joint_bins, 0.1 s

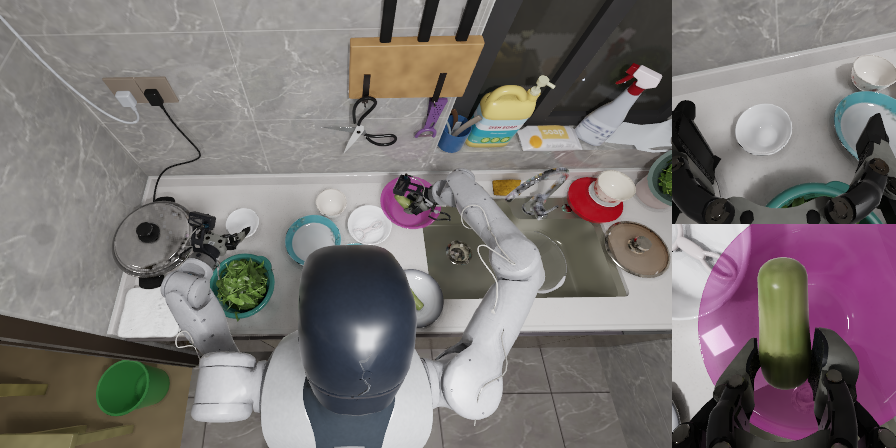R joints 19 -54 -41 -57 2 -43 29, 580 -248 311, 23 43 -88, 88 -47 0, 43. L joints 84 -85 -123 -126 50 -33 -63, 456 341 460, 92 -27 -28, -28 -96 2, 121. Camera -2 10 1401, 43 1 -90, -1 -100 -1

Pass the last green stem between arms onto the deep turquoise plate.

129 128 128 128 129 127 128 0 128 128 128 128 128 128 128 255
